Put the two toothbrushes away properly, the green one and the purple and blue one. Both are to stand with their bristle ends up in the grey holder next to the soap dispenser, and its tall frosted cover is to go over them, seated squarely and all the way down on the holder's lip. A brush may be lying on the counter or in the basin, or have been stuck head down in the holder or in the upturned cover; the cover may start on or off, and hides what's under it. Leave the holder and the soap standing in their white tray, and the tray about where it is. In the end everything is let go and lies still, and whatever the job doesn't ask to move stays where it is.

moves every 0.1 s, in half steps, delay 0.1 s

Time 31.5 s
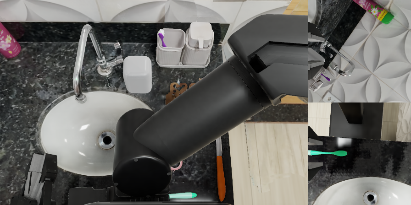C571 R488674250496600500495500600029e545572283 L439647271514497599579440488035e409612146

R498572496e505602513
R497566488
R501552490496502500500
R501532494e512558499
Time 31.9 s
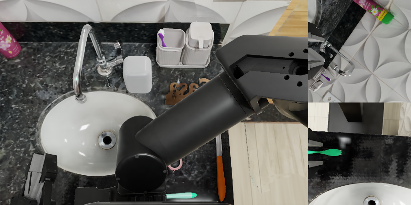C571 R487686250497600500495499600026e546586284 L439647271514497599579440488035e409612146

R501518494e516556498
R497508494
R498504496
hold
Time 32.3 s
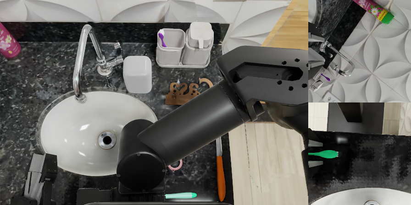C571 R487690249497600500496500600026e547594284 L439647271514497599579440488035e409612146

hold
hold
R504500502500502500474
R508500501500502500474
R506500499500500500486e512518499
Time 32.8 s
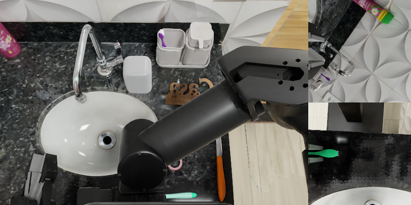C571 R488690250497600500496500600014e548594284 L439647271514497599579440488035e409612146

R502500498500500500495e508518499
R498500496498500500495
R500500498500500500495
R500482500
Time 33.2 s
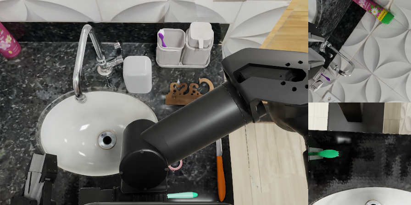C571 R488690250497600500496500600006e549596284 L439647271514497599579440488035e409612146

R500464498
R500436516506504505495
R503418528509508507495e540466504
R508414559521518514495e570466499
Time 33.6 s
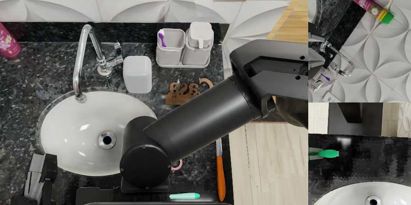C571 R489680250496600502498498600006e552591284 L439647271514497599579440488035e409612146

R513418578526526521495
R518418588530530523495
R517418590532530523495
R520418588532530521495
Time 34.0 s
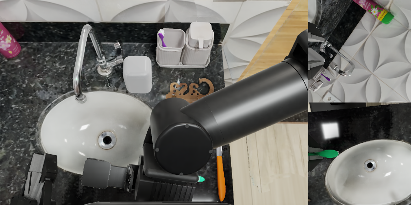C571 R491664266484596523518480596006e568584283 L439647271514497599579440488035e409612146

R517418590532530523495
R517418590530530523495
R520418588530530523495
R520418588532530523495
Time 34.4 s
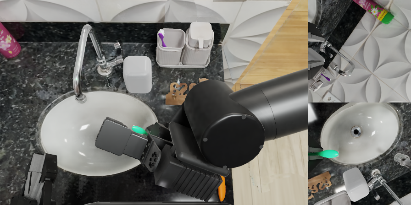C571 R495647285477585548543465583006e583578278 L439647271514497599579440488035e409612146

R520418586532530521495
R520420586530530521495e534476477
R518422586530528523495e528476479
R520434584532526523495
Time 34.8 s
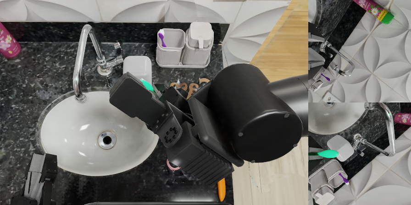C571 R498630304477567570566458562006e592576273 L439647271514497599579440488035e409612146

R520446580532524525495
R519464574530522527495
R519474572530520527495e517532494
R519492570530516527495e515542493
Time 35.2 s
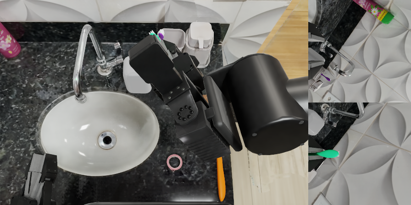C571 R502618321479542588583460539006e596579270 L439647271514497599579440488035e409612146

R517502570532514527495
R518520564529512529495
R516530562529508529495
R518536562529508529495
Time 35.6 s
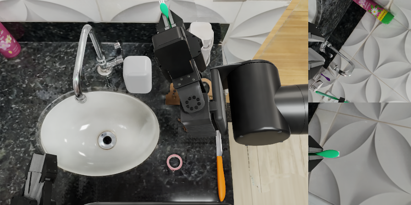C571 R504616336481513597593472522006e598591270 L439647271514497599579440488035e409612146

R516536564529508529495
R509534549522506522495
R507530535515504515495
R500514516507502509495
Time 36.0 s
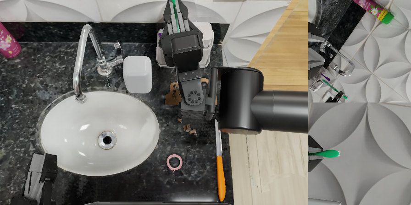C571 R507620348486489598598487513006e595604270 L439647271514497599579440488035e409612146

R500508504
hold
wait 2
R500514500
R502530500
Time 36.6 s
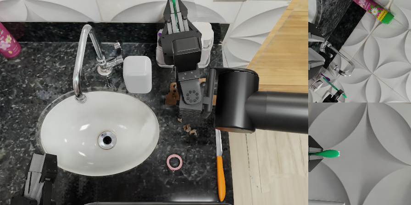C571 R507622349487487598599489512006e593607270 L439647271514497599579440488035e409612146

R504562498
R506582499
R506594499
R506592499
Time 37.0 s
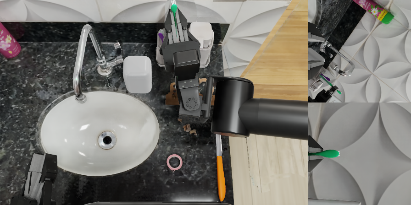C571 R508633349487486598599489512006e591613269 L439647271514497599579440488035e409612146

R504582498
R504574498e488546483
R502556498496500498495e492538483
R502544498
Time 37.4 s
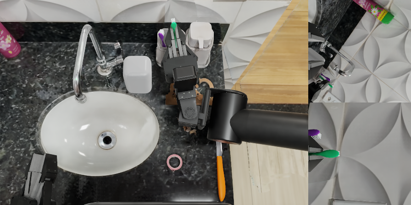C571 R509648349486487598599488512006e588622266 L439647271514497599579440488035e409612146

R500524498
R498516498
R498508500
hold
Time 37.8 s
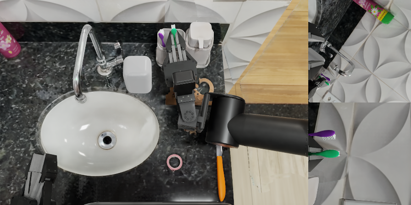C571 R510653349487488598599488512006e587625265 L439647271514497599579440488035e409612146

hold
hold
R500500500500500500517
R500500500500500500517
R500500500500500500513
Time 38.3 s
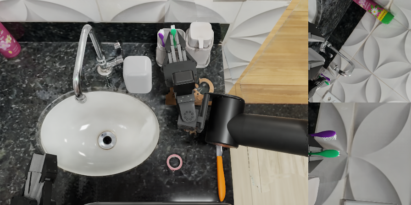C571 R510653349487488598599488512014e586625265 L439647271514497599579440488035e409612146

hold
hold
hold
hold
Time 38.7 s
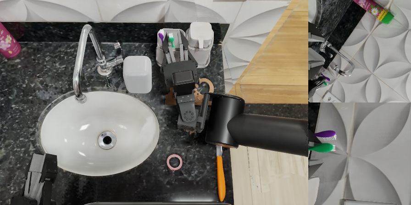C571 R510653349487488598599488512021e586625265 L439647271514497599579440488035e409612146

R501500486
R503502474
R508504455
R510504441496500500500
R506500438484500500500
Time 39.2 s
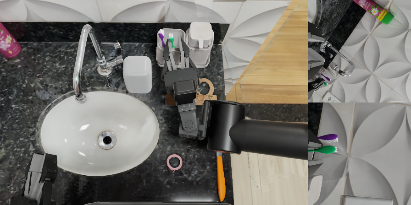C571 R510653342487488598599489512021e589624263 L439647271514497599579440488035e409612146

R502492440474500501500
R497476445466498503500e544474482
R493470447457498504500e542470484
R493464447455500506500
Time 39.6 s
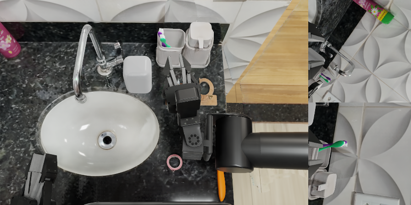C571 R510653330487511598599492514021e596620261 L439647271514497599579440488035e409612146

R491460449457500506500
R492464463469500505500
R494470475480500502500
R499484488490500501500
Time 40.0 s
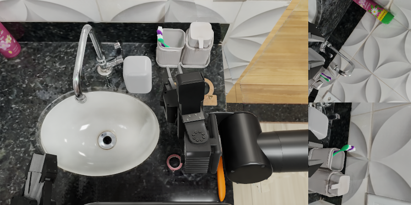C571 R508648320486539591599499515021e600614261 L439647271514497599579440488035e409612146

R500488500
R504498502
hold
hold
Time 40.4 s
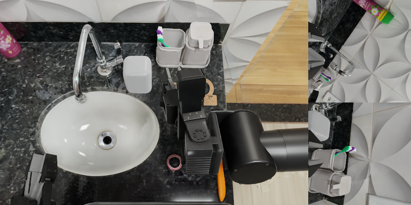C571 R508647319486541590599500515021e601613262 L439647271514497599579440488035e409612146

hold
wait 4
R490504501494502499540
R480510502490504499540
R457518506480506498540
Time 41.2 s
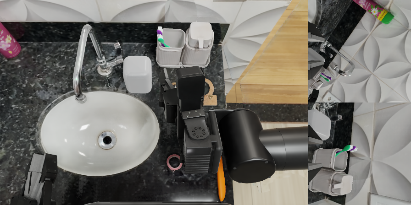C571 R507647319487544589599501514043e599613263 L439647271514497599579440488035e409612146

R445530509472510497540
R435524512472512499536
R435528512470512499521
R435526512470512499508
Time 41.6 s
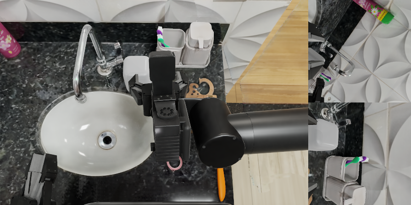C571 R497654321495562579600501505095e586614271 L439647271514497599579440488035e409612146

R439526510470512497500
R455516512480508496500
R467510509488506497500
R486508503492502499500e477480512
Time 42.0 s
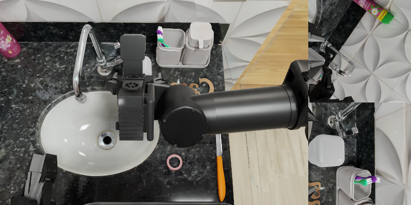C571 R486659323501575566600500498100e572609279 L439647271514497599579440488035e409612146

R494500501e493484507
hold
hold
hold
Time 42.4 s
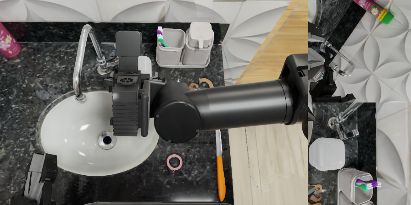C571 R485659323502577564600500497100e569607280 L439647271514497599579440488035e409612146

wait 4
R501514510
R500526520
R503548536
R504562547e483496504
R506558541500500498500e483492506
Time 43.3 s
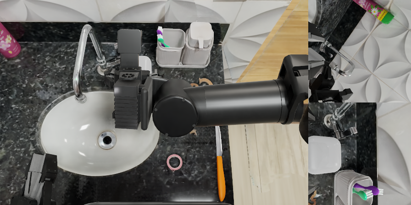C571 R485666329501577564600501498100e568608280 L439647271514497599579440488035e409612146

R504542537
R502526522
R503516510
R500508504
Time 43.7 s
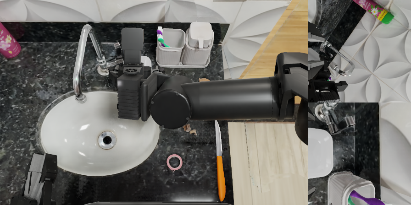C571 R486674335501576564600500498100e566608280 L439647271514497599579440488035e409612146

R500504500
hold
hold
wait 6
R500500500500500500460
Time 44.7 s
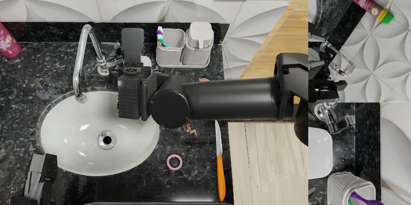C571 R486674335501577564600500498100e566608280 L439647271514497599579440488035e409612146

R500500500500500500460
R500500500500500500460
R500500500500500500460
R500500500500500500460
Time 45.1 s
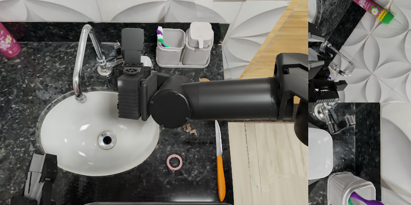C571 R486674335501577564600500498074e566608280 L439647271514497599579440488035e409612146

R500500500500500500460
R499486494
R499470486
R500436480
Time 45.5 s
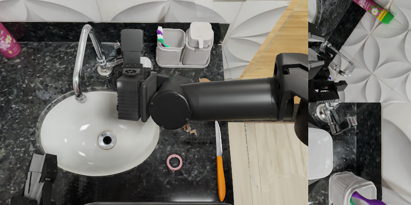C571 R485673334502577564600499498074e566607280 L439647271514497599579440488035e409612146

R502412478
R501392488504502502490
R502382496506502501490e511418511
R502376500506502501490e507404511
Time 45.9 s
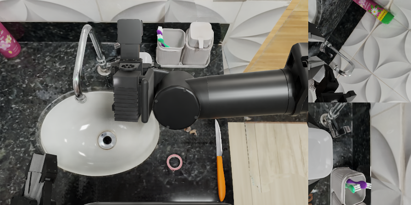C571 R486656329502577564600499497074e569600281 L439647271514497599579440488035e409612146

R506372503508502501490
R508378505508504501490
R509384507508504501490e509412495
R514406517508502503490e513412489
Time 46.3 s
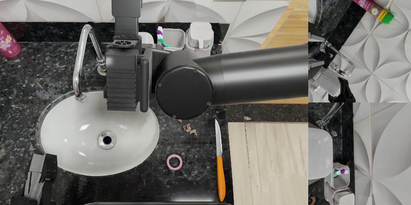C571 R487633328504575566600499495074e571584282 L439647271514497599579440488035e409612146

R525422531510502501490
R538460542506502499490
R543484554506502501490
R550502561506504501490e526464484
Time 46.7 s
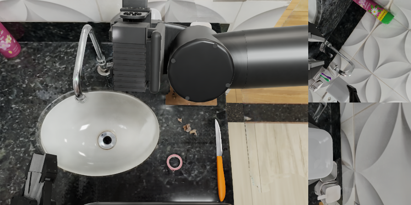C571 R492622334504572569600500495074e574573280 L439647271514497599579440488035e409612146

R552510563506502501490e524462484
R547502553506502497490
R537502538
R516500520
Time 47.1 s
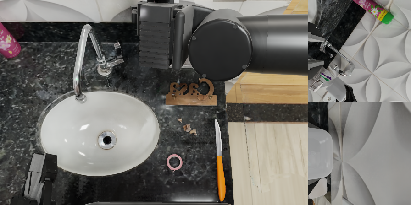C571 R500624344504570571600500494074e579569278 L439647271514497599579440488035e409612146

R509496509
R502496502
R502496502
R500496502
R500496502
R500496502
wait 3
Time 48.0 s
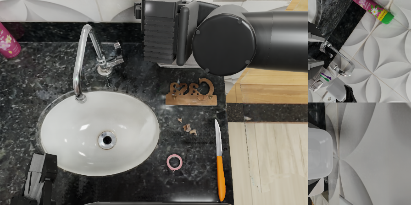C571 R502623347505570571600500494074e579569278 L439647271514497599579440488035e409612146

hold
R500510500502500502490
R500520500
R502542498500498500490
R502554500502496500490
R510556501502498500490e502514502
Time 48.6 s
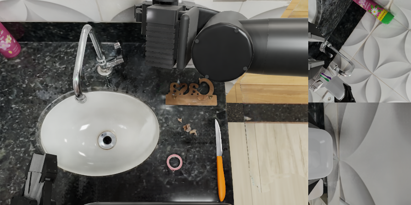C571 R502627348503568573600501495074e580571278 L439647271514497599579440488035e409612146

R518550504502500500490e504510500
R525534510506500499490
R529530513506500499490
R525532508
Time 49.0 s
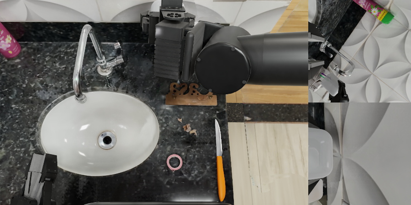C571 R505635350502565576600502496074e581574278 L439647271514497599579440488035e409612146

R518534504500500498490
R512526503
R508522501
R504510500
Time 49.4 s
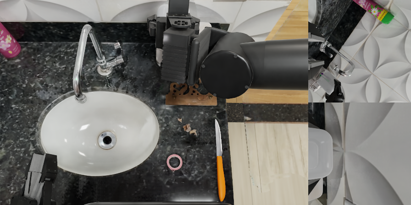C571 R508640351502564577600501496074e582576278 L439647271514497599579440488035e409612146

R502506500
R502504500
R500504498
R500504498
R500504498
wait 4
R500510498500500498490
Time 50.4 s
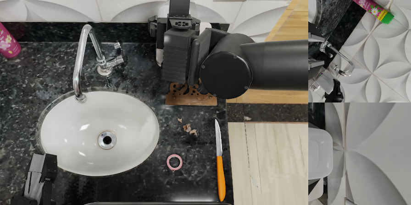C571 R509641351502564577600501496074e582577278 L439647271514497599579440488035e409612146

R500520498501502494490
R500520498
R498514502
R499506508
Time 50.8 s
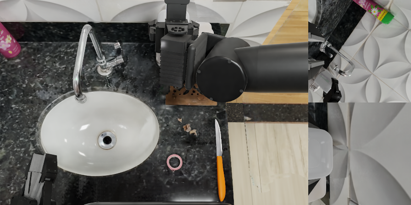C571 R509644350505564577600498495074e581578279 L439647271514497599579440488035e409612146

R499502510
R499500510
R499500510
R499502508494500501490
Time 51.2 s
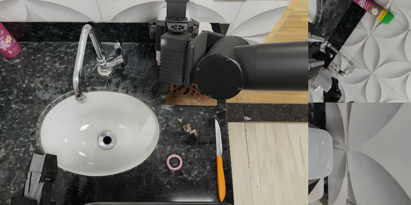C571 R509645352505564577600498495074e580578279 L439647271514497599579440488035e409612146

R499504508488500501490
R499504510488494501490
R499504510488492501490
R505504507486504501490
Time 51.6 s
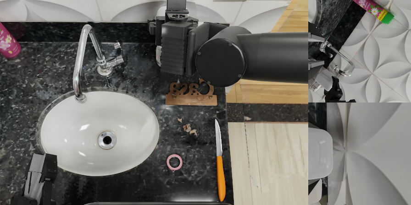C571 R508646354502570572600499498074e580577279 L439647271514497599579440488035e409612146

R506504505488514501490
R500506504492506499490
R496508504492494501490
R500506502494494501490
